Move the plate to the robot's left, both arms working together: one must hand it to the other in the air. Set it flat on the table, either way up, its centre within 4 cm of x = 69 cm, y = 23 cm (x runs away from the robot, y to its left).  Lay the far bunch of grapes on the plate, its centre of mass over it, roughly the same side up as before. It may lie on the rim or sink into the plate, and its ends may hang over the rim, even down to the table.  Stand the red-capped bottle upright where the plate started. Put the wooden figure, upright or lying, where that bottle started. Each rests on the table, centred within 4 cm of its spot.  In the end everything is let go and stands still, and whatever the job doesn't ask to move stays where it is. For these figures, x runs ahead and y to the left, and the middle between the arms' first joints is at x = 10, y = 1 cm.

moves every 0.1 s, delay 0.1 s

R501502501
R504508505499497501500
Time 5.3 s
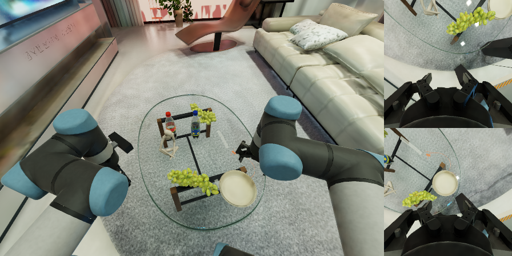C548 R555640321500600499580499440085 L431640311501600497580498440085

R508517509499494503500
R513527513498490505500
R517535515498488506500
R521542517497485507500
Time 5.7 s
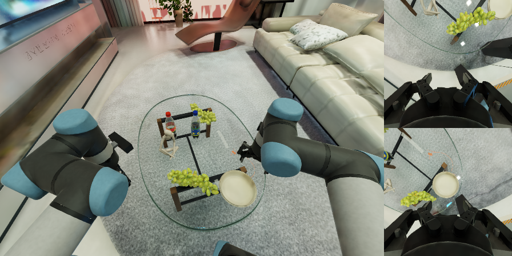C548 R559647325497600498585502447085 L431640311501600497580498440085

R523547516498484508500
R525552515499483509500
R526554511501483510500
R526555508501482511500
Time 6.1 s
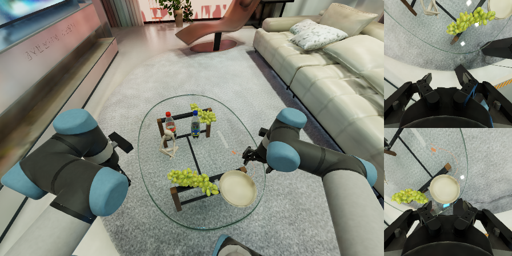C548 R567663331487599496593510465085 L431640311501600497580498440085

R524554505502482511500
R522553502503483510500
R520549499505484509500
R517544496505486509500
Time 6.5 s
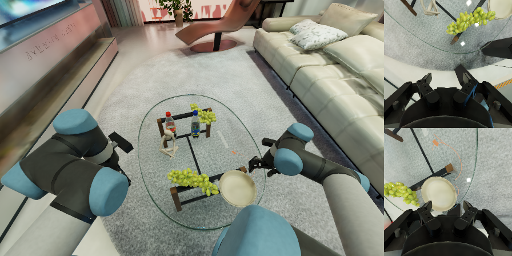C548 R577682333476597495596523488085 L431640311501600497580498440085

R513538495505488508500
R510532495504490507500
R507524495503493505500
R503516496502496503500
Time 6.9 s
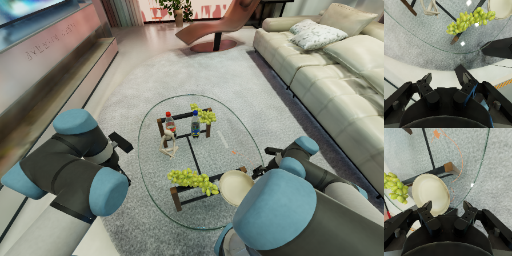C548 R582694333469595497595532503085 L431640311501600497580498440085

R500508497
R498504498
R498502498
R498502498
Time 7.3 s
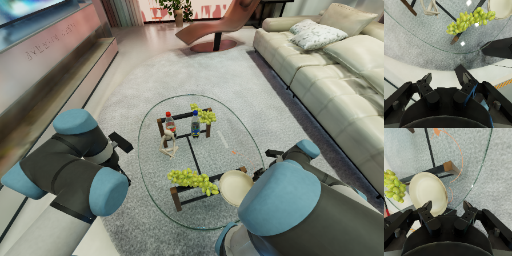C548 R583698332467594498594533507085 L431640311501600497580498440085

R499502498
R499502498
R499501499
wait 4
R497505499500500500460
R495509499500500500460
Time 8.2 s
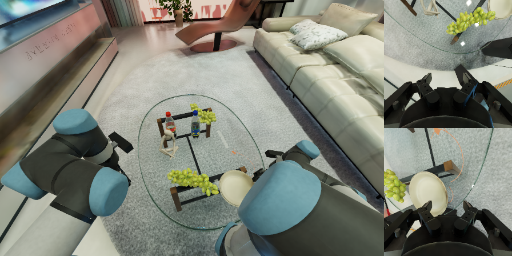C548 R583698332466594498594534506084 L431640311501600497580498440085

R493512498499499501460
R493511498499499501461
R493512498500500500476
R493512499500500500487
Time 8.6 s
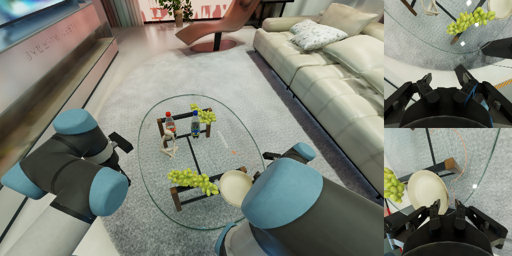C548 R580702331465594497594535507035 L431640311501600497580498440085

R493512499
R494512500
R495513500
R495513500
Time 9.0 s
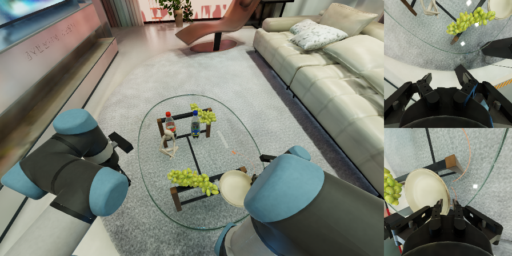C548 R578706330465594497593535507028 L431640311501600497580498440085

R496512500
R496510500
R498507500
R498504500
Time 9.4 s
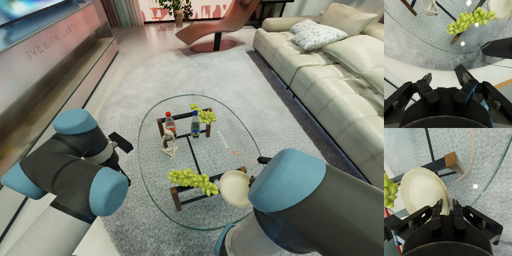C548 R576711330465594497593535507028 L431640311501600497580498440085

R499502501
hold
hold
hold
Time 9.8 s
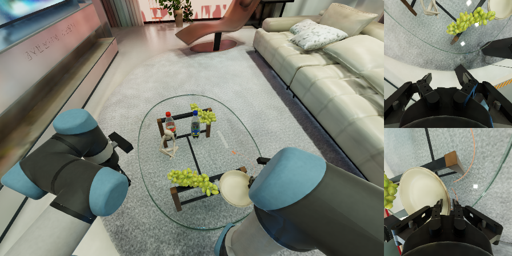C548 R576712330465594497593535507028 L431640311501600497580498440085

R500499500500500500472
R500499500500500500472
R500498500500500500474
R501498501501500499490
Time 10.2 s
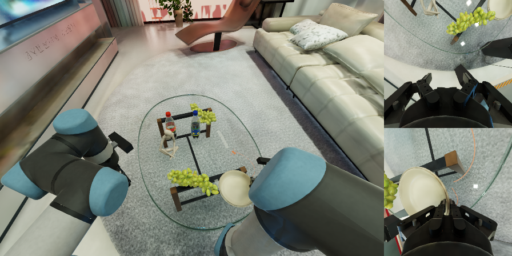C548 R576712330465594496593535507010 L431640311501600497580498440085

R501498501501500499491
R501498501500500499491
R501486500500500500491
R501475500
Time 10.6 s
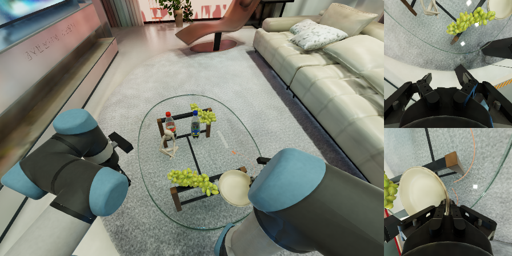C548 R576711330465594497594535507009 L431640311501600497580498440085

R501455500
R501444501
R502435501
R502435502
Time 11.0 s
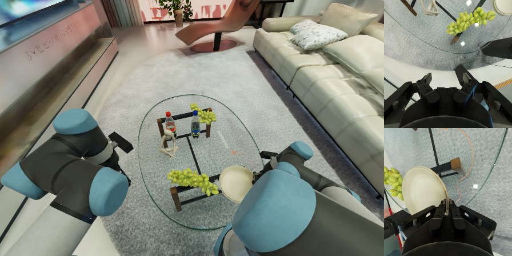C548 R576695330465594497593535507008 L431640311501600497580498440085

R502442501
R502450501
R501471500
R501487501
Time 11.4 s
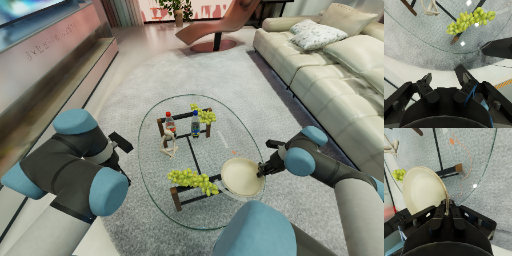C548 R576676330465594497593535507008 L431640311501600497580498440085

R501498500
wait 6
R497500503
R486501509
R469503517500500499492
R451505523
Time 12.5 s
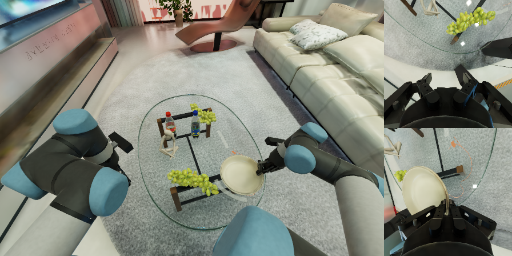C548 R575674331466594497594535507008 L431640311501600497580498440085

R435507526501499499492
R421507525
R408508520501498500492
R398508511
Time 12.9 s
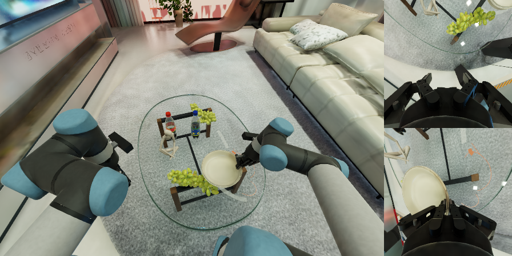C548 R549676341467594498594533508008 L431640311501600497580498440085

R393508502500498502492
R393507491500499503492
R398506482499498504492
R408505476499498504492
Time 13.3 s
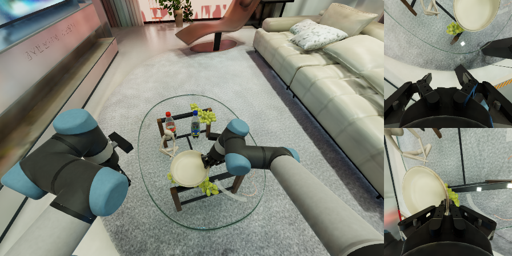C548 R515678343465594498593535510008 L431640311501600497580498440085

R423505474498498504492
R442504476499499503492
R464503483
R484502492
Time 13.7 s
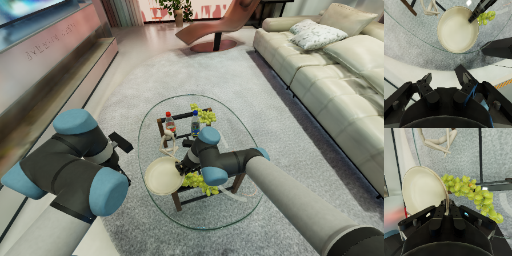C548 R484679333461592496591539512008 L431640311501600497580498440085

R496503497
R499502499
R499502499
hold
R500502499
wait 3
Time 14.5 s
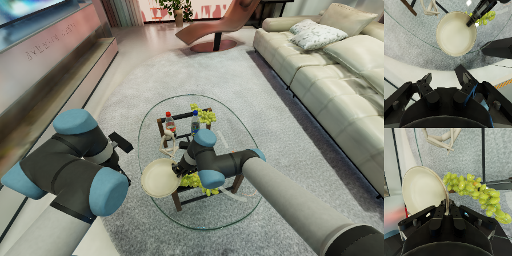C548 R482679332461592496591539512008 L431640311501600497580498440085

hold
L501503502500498499500
L505512509500494497500
L509524517500487495500
L512537525500481492500
L512545528499476490500
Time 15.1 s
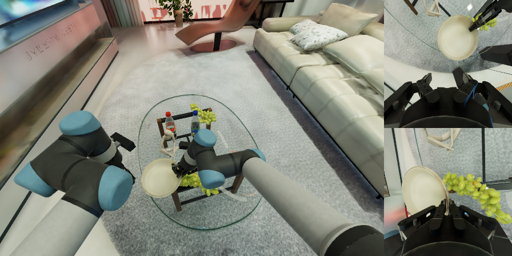C548 R482679332461592496591539512008 L433644313504600497584495445085

L511551529498474488500
L509552526498473487500
L507551523498474487500
L504546518497475488500
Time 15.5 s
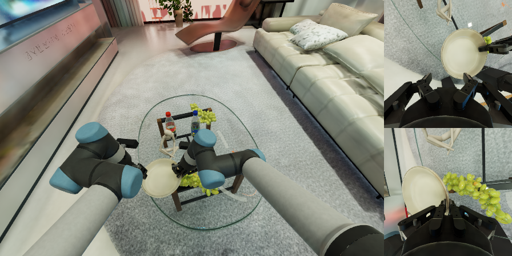C548 R482679332461592496591539512008 L438664324521598500595479479085

L502540513497479490500
L501530508498483492500
L500519504499490495500
L500508502499495498500
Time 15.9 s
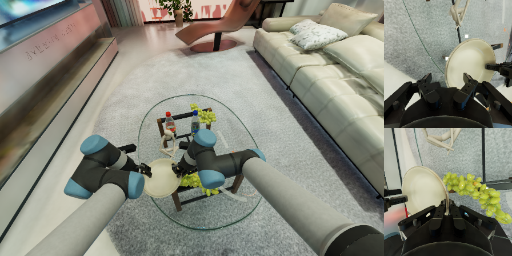C548 R482679332461592496591539512008 L439678329532595503595467504085

L500502501
hold
hold
hold
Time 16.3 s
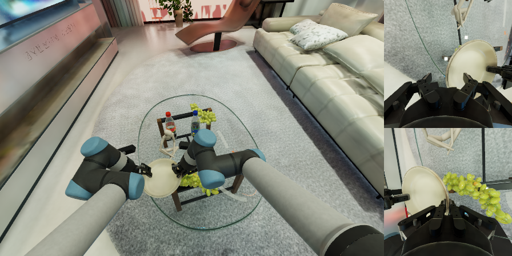C548 R482679332461592496591539512008 L439679329533594503594467506085

L500500501500500500460
L500500501500500500460
L500500501500500500460
L500500501500500500460
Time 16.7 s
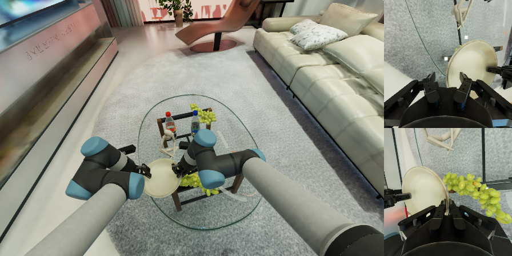C548 R482679332461592496591539512008 L439679329533594503594467506059

L499500501500500500468
L499500500500500500479
L500500500500500500488
L500500500500500500495
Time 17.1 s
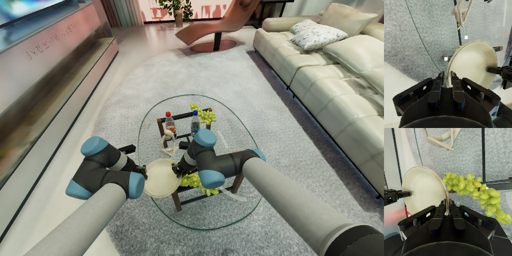C548 R482679332461592496591539512008 L438679329533594503594467506019

L500500500500500500490
hold
L500501500500500500492
hold
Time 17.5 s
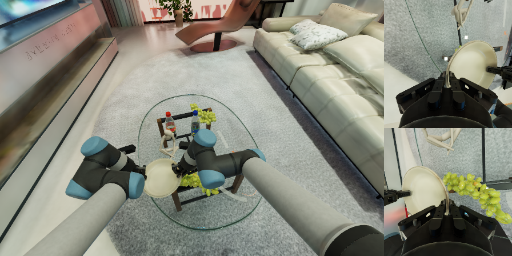C548 R482679332461592496591539512008 L438679329533594503594467506009

L500501500500500500491
L500501500500500500491
L500501500500500500491
hold
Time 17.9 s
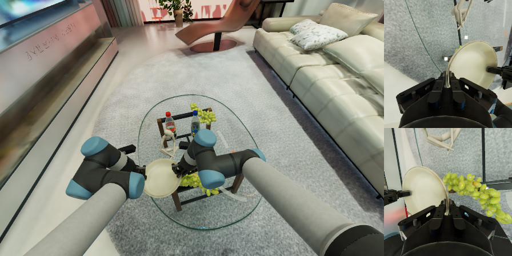C548 R482679332461592496591539512008 L438680329533594503594467506009

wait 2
R500499500499500500520
R500499500499500500520
R500499500500500500520
R500499501500500500509
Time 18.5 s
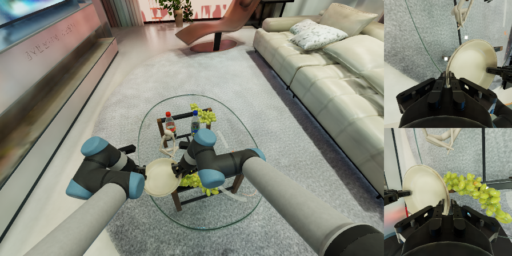C548 R482679332461592495591539512023 L438680329533594503594467506008

R503493501
R505487501
R510477502
R512470502
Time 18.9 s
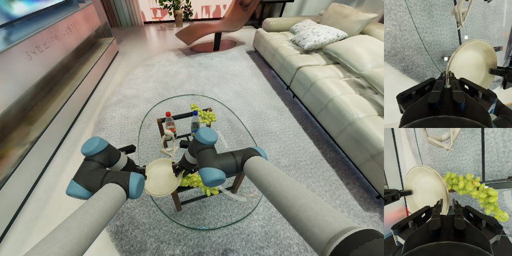C548 R483677332461592495591539511028 L438680329533594503594467506008

R513468503501500500530
R511471502501500500530
R507483502501500500528
R503492501501500500516
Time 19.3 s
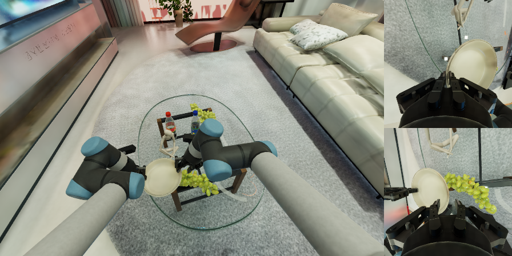C548 R487668332461592495591539512042 L438680329533594503594467506008

R500498501
hold
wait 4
R500498504
R499495514501498499500
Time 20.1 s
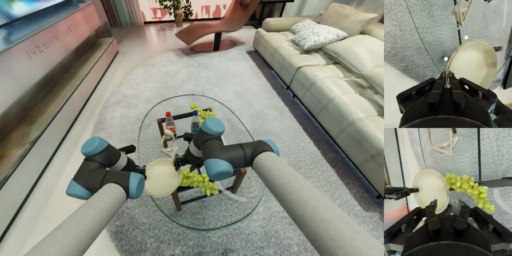C548 R487666333461592496591539512058 L438680329533594503594467506008

R497490528503497498500
R494487543505495496500
R491484555506495495500
R488483565506493494500
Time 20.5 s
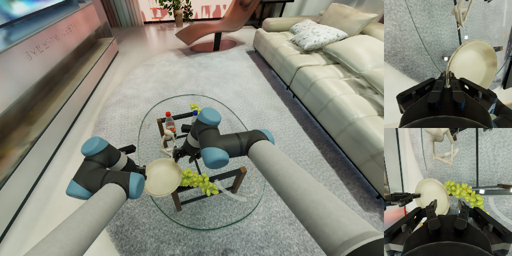C548 R486661344464593499592536517058 L438680329533594503594467506008

R485483572507493493500
R482485577508492492500
R480487579509492492500
R478490579509492492500
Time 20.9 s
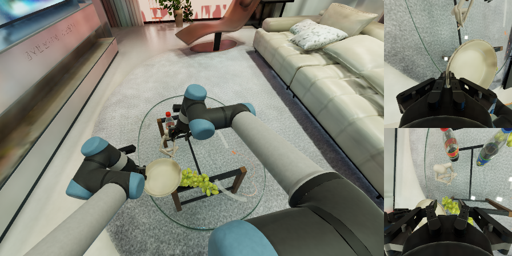C548 R481654371473596505592525529058 L438680329533594503594467506008

R476494576509492492500
R475497572508493492500
R475500565508493493500
R476503557507494494500
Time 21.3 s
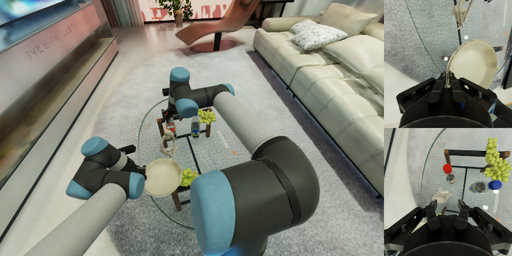C548 R472650399481597515591511540058 L438680329533594503594467506008

R478505548506494494500
R482506539505496495500
R486506528503497496500
R491506516502498498500
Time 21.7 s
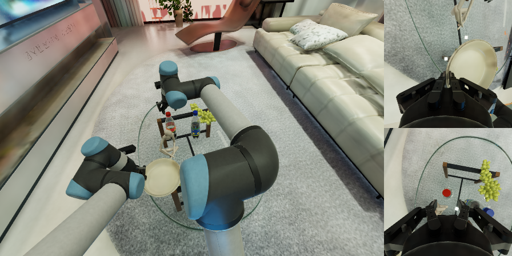C548 R465650416487597522589502546058 L438680329533594503594467506008

R495505507
R499505501
R499505500
R499505500
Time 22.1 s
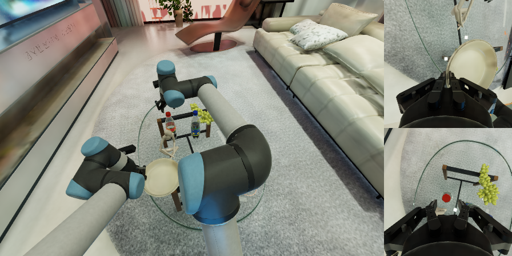C548 R463651419488596523588500547058 L438680329533594503594467506008

R499504500
R500504500
R500503500
R500502500
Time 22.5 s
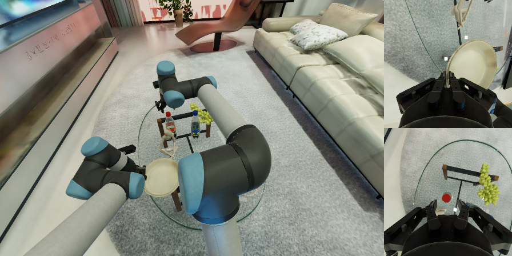C548 R463651419488596523588500547058 L438680329533594503594467506008

hold
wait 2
R499506501
R497512502
R496515503
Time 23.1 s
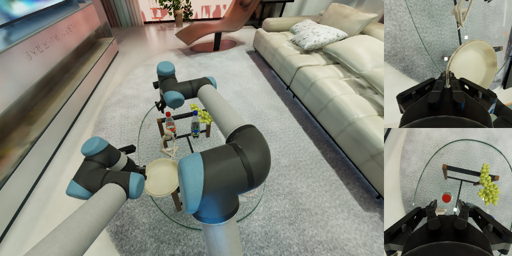C548 R463653420488597523588500547058 L438680329533594503594467506008

R495515503
R496515503
R496516503
R497516503
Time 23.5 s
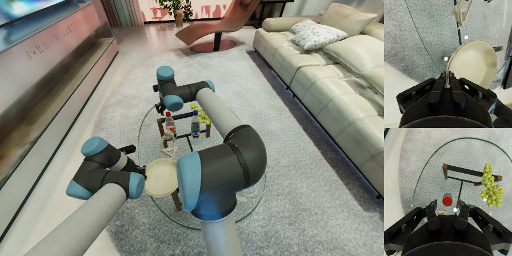C548 R461658421488597523588500548058 L438680329533594503594467506008

R498516503
R499513502
R499511502
R499508501
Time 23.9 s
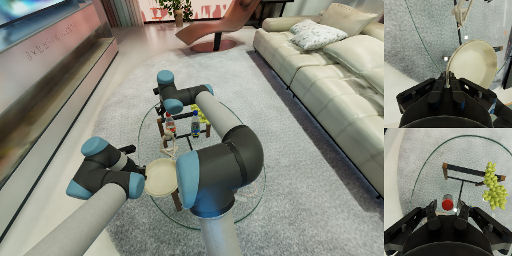C548 R461663422488597523588500548058 L438680329533594503594467506008

R499506501
R500503500
hold
hold
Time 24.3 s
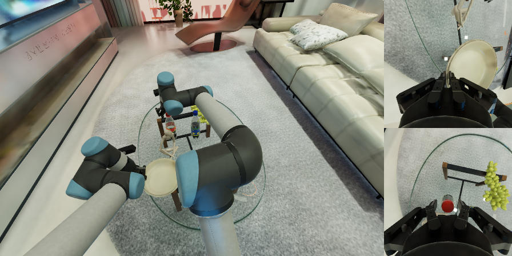C548 R461665422488597523588500548058 L438680329533594503594467506008

hold
R500499500499500500460
R500499500499500500460
R500498500500500500460
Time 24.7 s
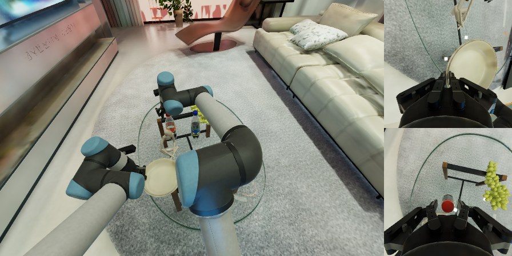C548 R460665422488597522588500548048 L438680329533594503594467506008

R500498501500500500460
R500498500500500500468
R500498500500500500469
R500486500500500500469
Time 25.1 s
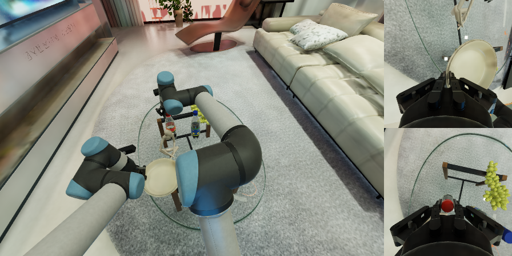C548 R460665422488597522588500548031 L438680329533594503594467506008

R500474500
R500454500
R500441500
R501431499
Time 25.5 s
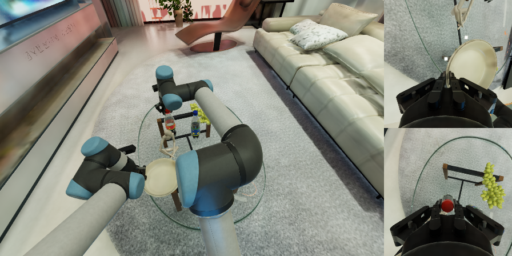C548 R460656422488597522588500548031 L438680329533594503594467506008

R503430498
R518436491
R532442485
R544450479
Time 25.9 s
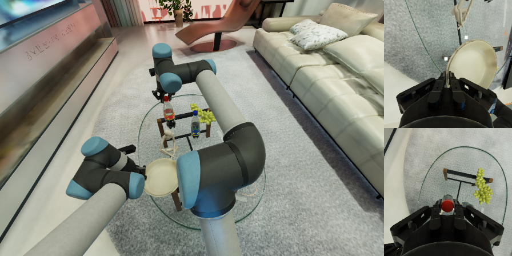C548 R462636422488597522588500548031 L438680329533594503594467506008

R546453478
R542460479
R536465482
R520478489
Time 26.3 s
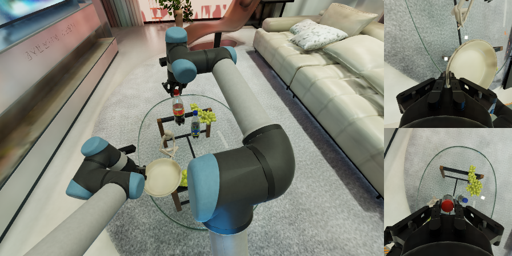C548 R479620414488597522588500548031 L438680329533594503594467506008

R509488494
R501495498
R501495498
R501495498
R501495498
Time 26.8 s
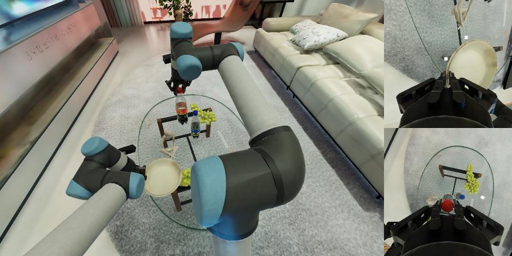C548 R483616412488597522588500548031 L438680329533594503594467506008

R501496499
R500497500
hold
hold
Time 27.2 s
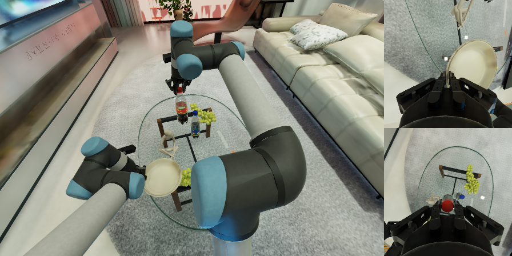C548 R483615412488597522588500548031 L438680329533594503594467506008

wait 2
R503500499
R512499496500501500490
R526497491500503500490
R540495485500504500490
R551495478500505500490
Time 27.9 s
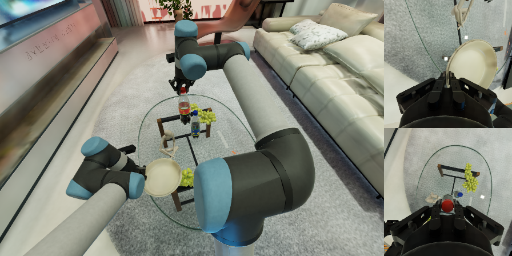C548 R489615409488597522589500546031 L438680329533594503594467506008

R559496470500506500490
R565499462501507500490
R568503454501508500490
R568509447501508500490
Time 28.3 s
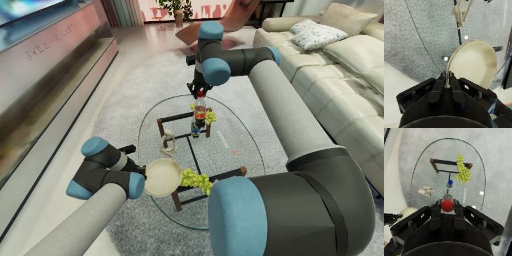C548 R507614400490597523592500540031 L438680329533594503594467506008

R566515440500509500490
R562521434500509500490
R557527430500509500490
R550534428500509500490
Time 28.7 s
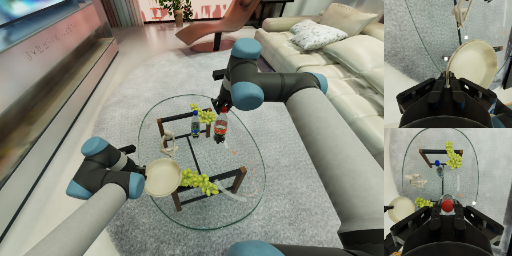C548 R534620375493597524596500528031 L438680329533594503594467506008

R542540428500509500490
R534544430500509500490
R527546435501508500490
R521546441501507500490
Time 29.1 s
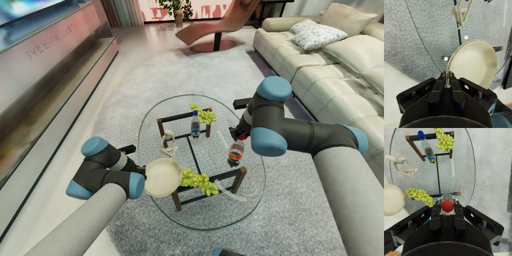C548 R549635348496597525599500517031 L438680329533594503594467506008

R515545448501506500490
R511541456500506500490
R507536465500505500490
R505528475500504500490
